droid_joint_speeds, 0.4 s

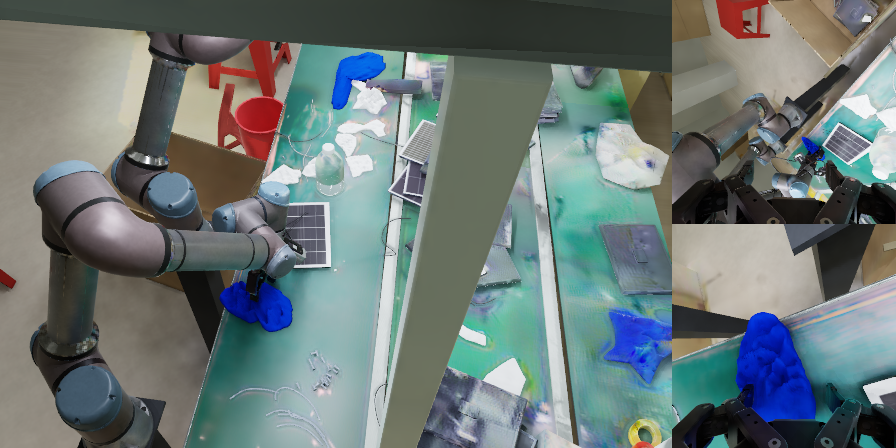R joints 138 -66 109 -114 -99 67, 246 136 18, -11 -35 -93, 27 89 -37, 88. L joints 149 -56 43 -20 -101 123, 164 701 398, -26 -81 -53, 73 19 -65, 87. Camera 543 -616 1320, -8 61 -79, 99 13 0

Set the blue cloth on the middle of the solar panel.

[0.00, -0.01, -0.01, 0.04, 0.00, 0.00, 0.02, 0.00, 0.00, 0.00, 0.00, 0.00, 0.00, 0.00]
